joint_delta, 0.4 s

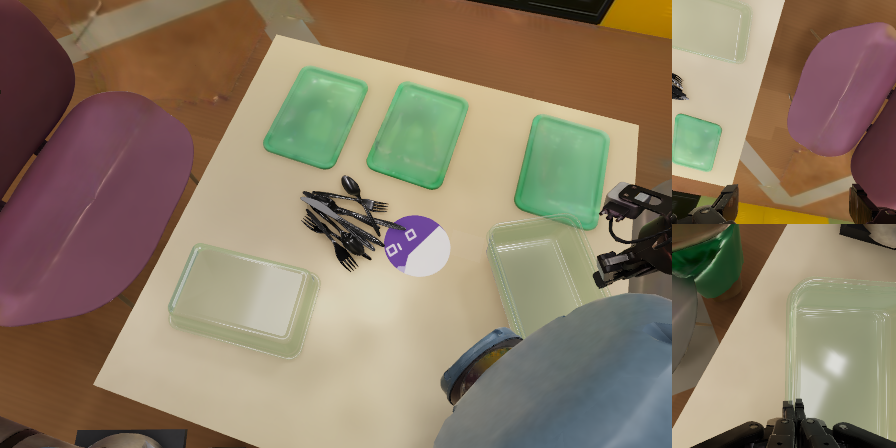R joints 37 -107 139 -113 -86 -61, 286 -419 96, -2 17 -99, -15 97 17, 3. L joints 71 -127 112 -103 -81 -15, 375 359 431, 50 -1 -87, 1 100 0, 87. Camera 67 -5 769, 42 -1 -91, -1 -100 0

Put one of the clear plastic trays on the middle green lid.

R533418539477470642497
